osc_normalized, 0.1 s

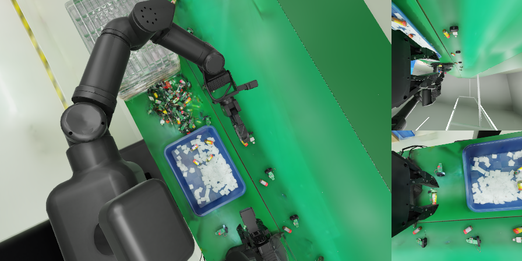R 295 -278 65, 1 4 -100, 100 -1 1, 56. L 394 55 164, 9 -96 -26, 0 -26 97, 40. Camera 207 89 1047, 3 7 -100, 93 -38 0

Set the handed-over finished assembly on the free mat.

[0.004, -0.008, -0.059, -0.006, -0.008, 0.001, 0.72, 0.000, 0.000, 0.000, 0.000, 0.000, 0.000, 0.23]
